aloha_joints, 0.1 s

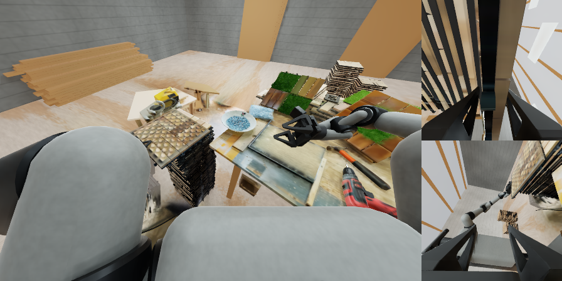R joints -35 84 -40 -106 96 56 -75, 391 -185 248, -1 100 1, 21 1 -98, 62. L joints -23 67 -46 -63 122 42 -67, 488 360 65, 75 -66 4, -2 3 100, 48. Torso joints 586. Base. Camera 68 62 543, 69 0 -72, 0 -100 0
[-0.397, 1.170, -0.810, -1.102, 2.126, 0.725, -1.174, 0.53, -0.606, 1.472, -0.697, -1.855, 1.682, 0.982, -1.307, 0.69, 0.586, 0.000, 0.000, 0.000]

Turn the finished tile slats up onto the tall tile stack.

[-0.397, 1.170, -0.810, -1.104, 2.128, 0.719, -1.174, 0.55, -0.606, 1.472, -0.697, -1.855, 1.682, 0.982, -1.307, 0.70, 0.586, 0.000, 0.000, 0.000]
